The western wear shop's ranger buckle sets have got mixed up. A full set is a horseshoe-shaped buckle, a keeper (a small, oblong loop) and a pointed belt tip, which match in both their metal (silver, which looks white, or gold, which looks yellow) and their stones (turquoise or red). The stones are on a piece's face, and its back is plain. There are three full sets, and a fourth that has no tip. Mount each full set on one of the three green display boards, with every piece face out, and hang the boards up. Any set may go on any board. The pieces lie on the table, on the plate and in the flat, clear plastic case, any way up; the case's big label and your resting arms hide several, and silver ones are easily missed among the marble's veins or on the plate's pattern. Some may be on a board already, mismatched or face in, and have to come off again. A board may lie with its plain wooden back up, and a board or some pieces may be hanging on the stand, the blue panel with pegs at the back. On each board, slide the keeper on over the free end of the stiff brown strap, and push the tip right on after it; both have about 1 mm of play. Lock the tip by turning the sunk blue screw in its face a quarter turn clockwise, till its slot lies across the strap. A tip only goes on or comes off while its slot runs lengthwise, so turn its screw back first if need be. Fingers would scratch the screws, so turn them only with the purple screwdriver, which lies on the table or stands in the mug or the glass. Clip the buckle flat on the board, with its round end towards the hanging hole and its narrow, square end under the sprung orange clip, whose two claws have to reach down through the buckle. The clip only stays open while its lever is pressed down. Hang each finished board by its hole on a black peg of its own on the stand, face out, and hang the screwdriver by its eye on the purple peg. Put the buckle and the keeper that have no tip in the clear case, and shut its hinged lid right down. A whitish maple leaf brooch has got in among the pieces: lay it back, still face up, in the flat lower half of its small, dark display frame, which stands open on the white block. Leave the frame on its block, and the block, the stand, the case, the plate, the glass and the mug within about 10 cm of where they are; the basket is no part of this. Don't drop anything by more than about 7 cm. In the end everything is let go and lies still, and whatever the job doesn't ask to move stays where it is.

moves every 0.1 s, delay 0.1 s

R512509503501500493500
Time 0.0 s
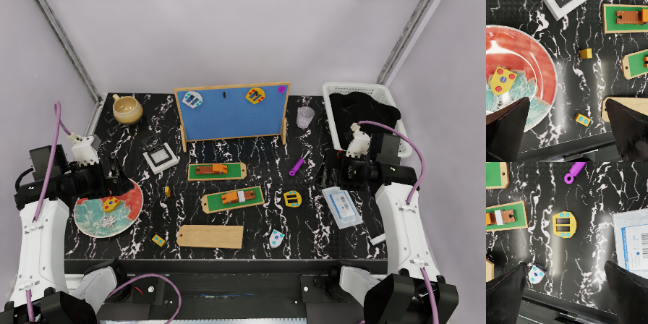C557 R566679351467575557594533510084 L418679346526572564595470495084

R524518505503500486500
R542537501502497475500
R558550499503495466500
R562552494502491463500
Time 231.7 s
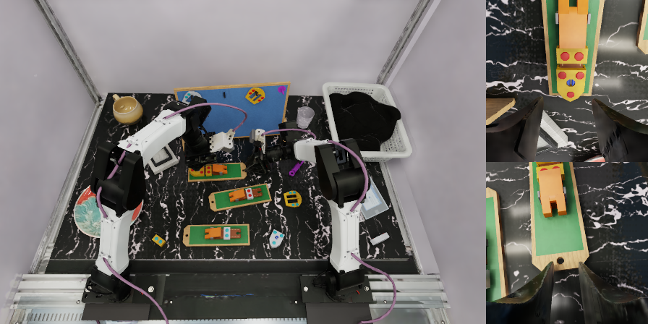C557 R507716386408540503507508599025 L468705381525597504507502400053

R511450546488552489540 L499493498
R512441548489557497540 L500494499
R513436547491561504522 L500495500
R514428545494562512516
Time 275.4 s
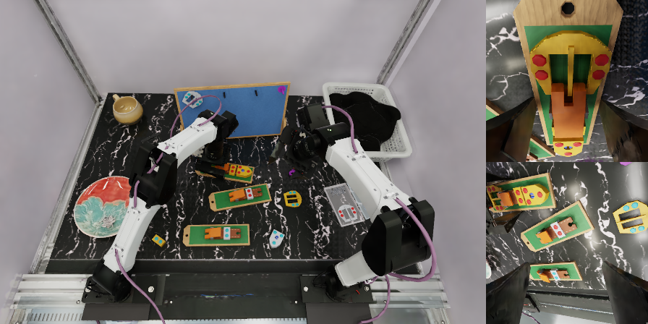C557 R535682363474589538586539468078 L488721382491600501519500598068

L491500503
L493500502
L495500500
L497500498
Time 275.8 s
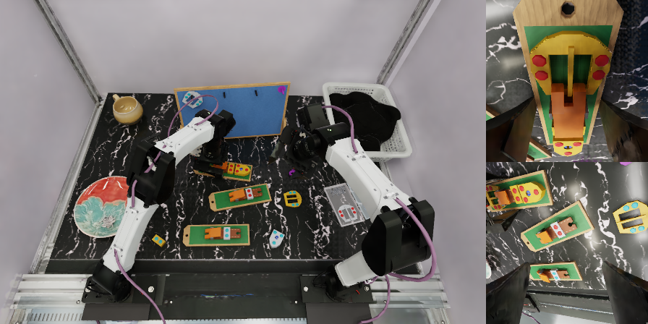C557 R535682363474589538586539468078 L487721383491600502517500599068

L498500497
L499500497
L499500497
L499500498
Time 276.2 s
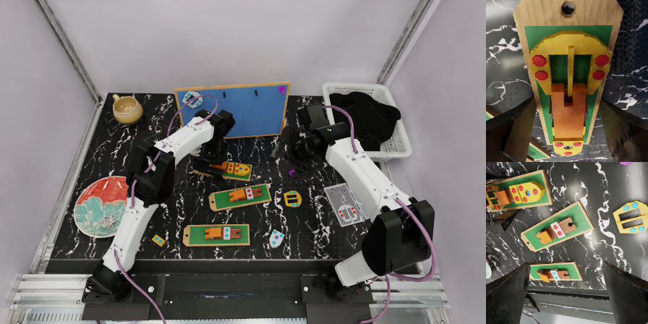C557 R535682363474589538586539468078 L486721383491600502517500599068

L499500498
L499500498
L499500498
L499500498
L499500498
L499500498
L499500498
L499500498
L499500498
L499500498
L499500498
L498500499500500501517
L498500499500500501517
L500500499500500500515
L507500501500500497500
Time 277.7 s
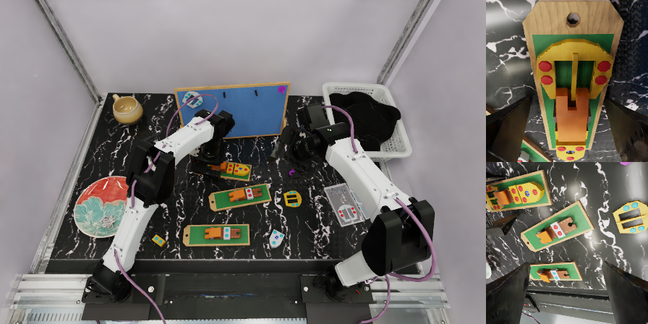C557 R535682363474589538586539468078 L484721383486599502517501599083

L508500502500500496500
L507500502500500496500
L507500502500500496500
L507500502500500496500
L507500502500500496500
L506500503501500497500
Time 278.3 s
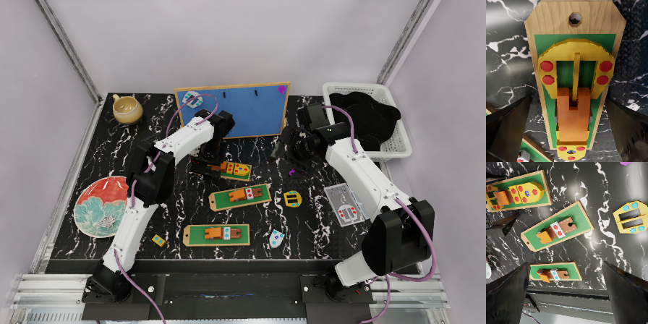C557 R535682363474589538586539468078 L484721382487599501517501599084

L505500503
L504500503
L502500503
L501500502
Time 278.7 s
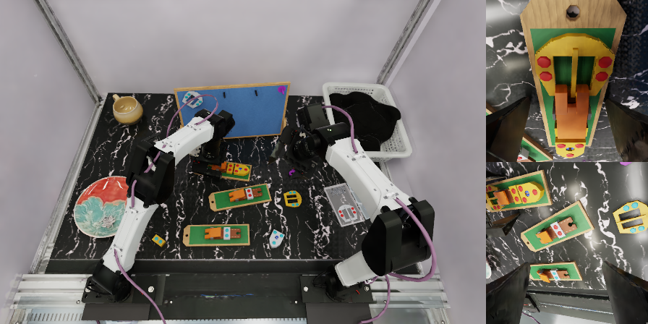C557 R535682363474589538586539468078 L485721383489599501517501599084

hold
hold
hold
R511505500501498497460 L497487494497500502500
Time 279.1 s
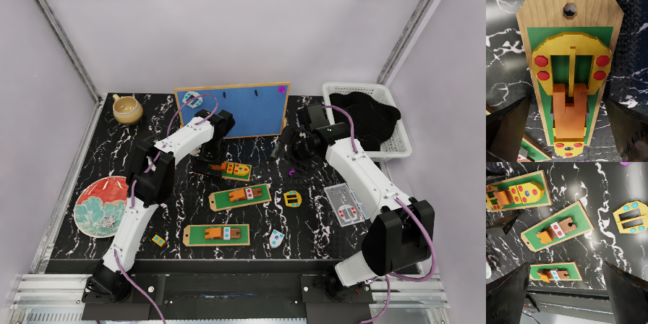C557 R535682363474589538586539468078 L486721383490599502517500599084

R523509500502495494460 L495473488495501503500
R548519496502489489460 L499460493497501502500
R569529491502484484474 L502456497499501500500
R582534483501478481479 L501470496
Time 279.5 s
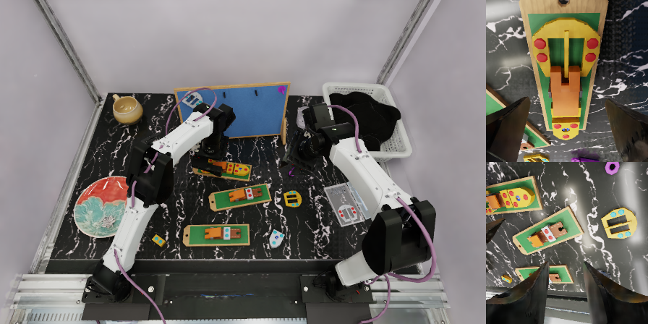C557 R543685363478590537589534470030 L487712385491600504517498599084

R584531477502473480491 L498489491496500502500
R581528471502469481500 L494506486493500504500
R579529466501466481500 L495511487494500504500
R576529459500465482500 L496510489495501504500
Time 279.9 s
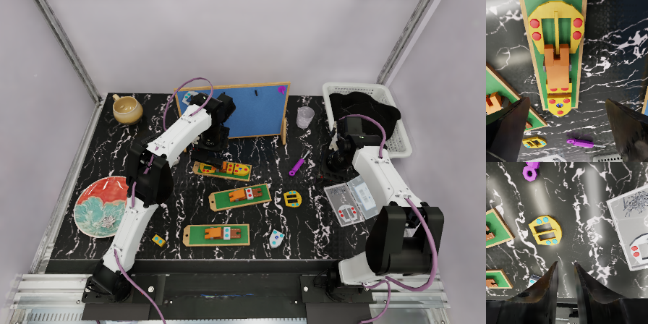C557 R569696357487594531597518485015 L487705386492600506516495599084

R572530455498463483500 L497510490495501503500
R556524460498467486500 L497509491495500503500
R541518467499470489500 L497509493496500503500
R522510481500477493500 L498508496497500502500
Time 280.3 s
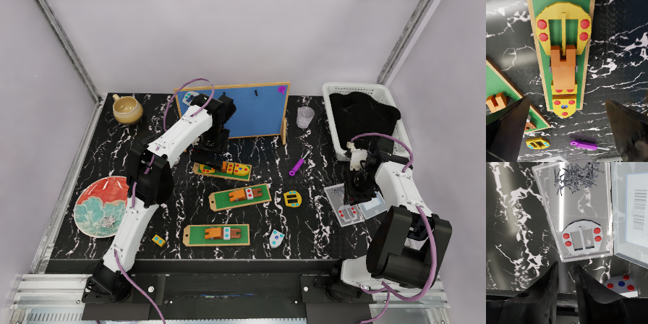C557 R591705344493597525599505509015 L487706384491600504517498599084

R510505489501484496500 L499504499
R503502495501490498500
R501502495501494499500 L500498501
R500502494501497500500 L500498501
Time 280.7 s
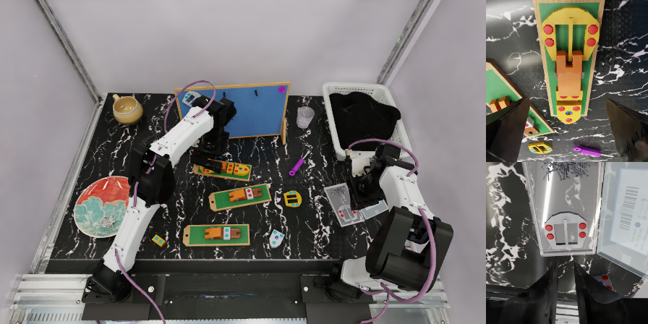C557 R595706342494597524597500523015 L486708383489599501517501599084

R499502494 L500498501
R498501495 L500498501
R498500498
R498500499 L500498501
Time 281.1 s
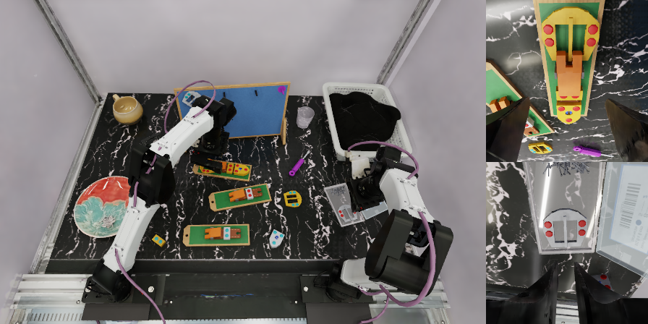C557 R595706340494597524597499525015 L486708383489599501517501599084

R498501499
R498501499
hold
hold
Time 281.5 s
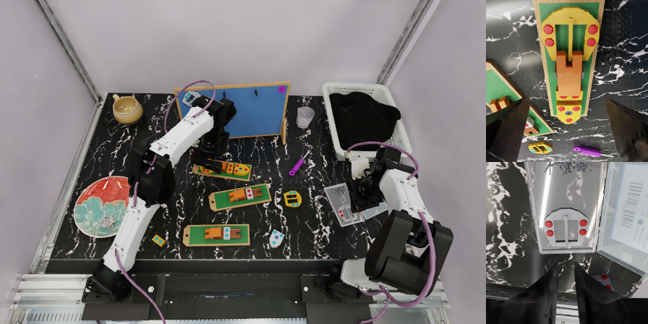C557 R595707340494597524597500526015 L486708383489599501517501599084

hold
hold
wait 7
R502508506501499499500
R503516511503499498500
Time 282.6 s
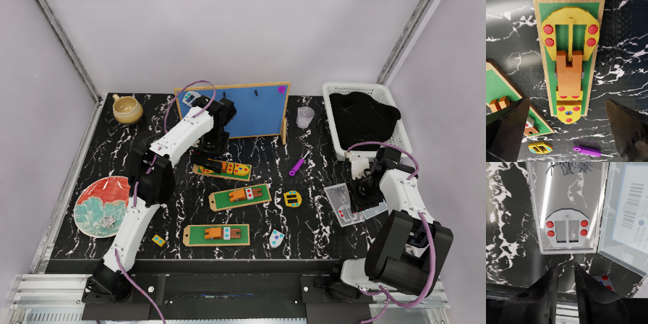C557 R594707340493597525597500526015 L486708383489599501517501599084

R503525511503499498500
R502532510
R499532505498499500500
R498528502497499500500
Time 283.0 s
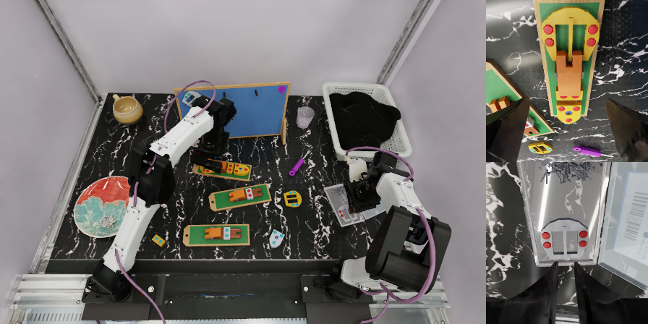C557 R595713341494596526597499526015 L486708383489599501517501599084

R499518502
R499511502
R500506502
R499505501
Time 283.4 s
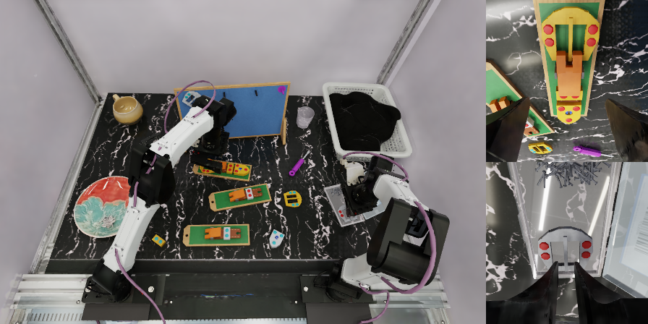C557 R595718341494596526597500526015 L486708383489599501517501599084

R499505500
R498505499
R498505499
R499503499
